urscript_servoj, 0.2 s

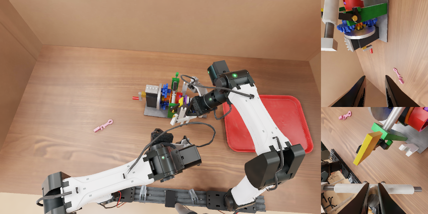R joints 18 107 101 -82 -36 -11, 307 -46 207, -16 57 -81, 45 -69 -57, 13. L joints -68 79 68 -70 -48 29, 212 71 216, 72 20 -67, -69 11 -71, 27. Camera 36 57 868, 40 1 -92, 7 -100 2
servoj([0.3178, 1.8700, 1.7557, -1.4257, -0.6300, -0.1997]) # right
rq_move(221) # right
servoj([-1.1800, 1.3842, 1.1793, -1.2237, -0.8344, 0.5005]) # left
rq_move(183) # left

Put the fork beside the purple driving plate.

servoj([0.2916, 1.9259, 1.8694, -1.4697, -0.5820, -0.3825]) # right
rq_move(255) # right
servoj([-1.0963, 1.3043, 1.0587, -1.1928, -0.7624, 0.3851]) # left
rq_move(180) # left
